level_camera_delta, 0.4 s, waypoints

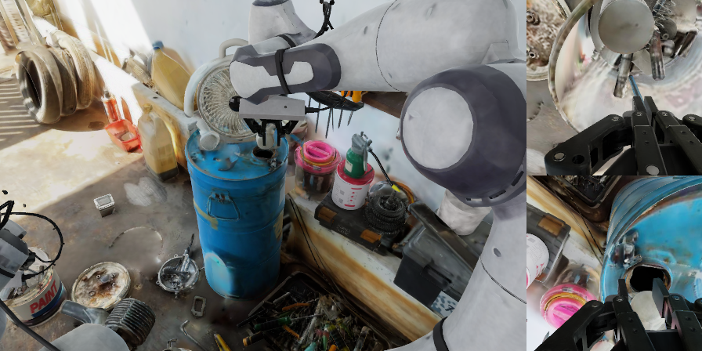R 35 541 733, 6 99 11, -100 5 8, 30. L -715 973 639, -8 93 35, -97 0 -23, 6. Camera 1150, 2 67 74, 100 -2 0

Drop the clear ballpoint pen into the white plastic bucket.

R500501498500499500499 L501503500500501500494
